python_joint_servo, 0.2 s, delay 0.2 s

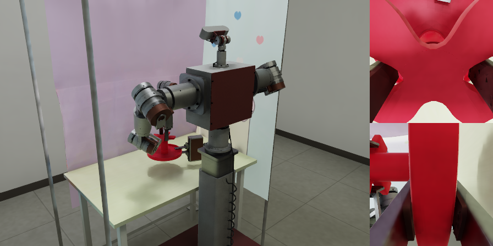R joints -32 100 83 74 -57 -100 77, 337 -1 123, 37 93 1, 1 1 -100, 20. L joints -122 -107 153 -104 -29 130 19, 367 68 220, -1 -1 -100, -98 19 0, 61. Camera -1038 1079 935, 72 -60 -34, -64 -77 0
right.servo_j([-0.553, 1.746, 1.454, 1.298, -0.994, -1.740, 1.351])
right.gripper.move(0.020)
left.servo_j([-2.131, -1.861, 2.677, -1.824, -0.508, 2.264, 0.329])
left.gripper.move(0.061)

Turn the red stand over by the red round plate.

right.servo_j([-0.555, 1.739, 1.460, 1.294, -1.003, -1.734, 1.348])
right.gripper.move(0.000)
left.servo_j([-2.131, -1.861, 2.677, -1.824, -0.508, 2.259, 0.329])
left.gripper.move(0.055)
